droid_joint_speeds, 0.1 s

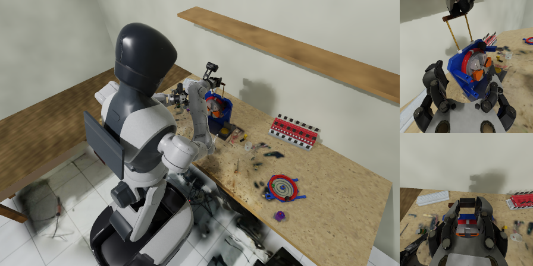R joints -39 -97 47 -88 -93 38 58, 605 43 399, 96 10 -26, 10 -100 -1, 35. L joints 66 -40 -46 -96 61 -2 25, 498 143 271, 73 -68 12, -62 -72 -30, 93. Camera -269 -590 1164, 47 43 -77, 67 -74 0

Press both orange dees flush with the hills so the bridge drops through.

[0.00, 0.00, 0.00, 0.00, 0.00, 0.00, 0.00, 1.00, 0.37, -0.50, 0.15, -0.20, 0.35, 1.01, -0.13, 0.32]
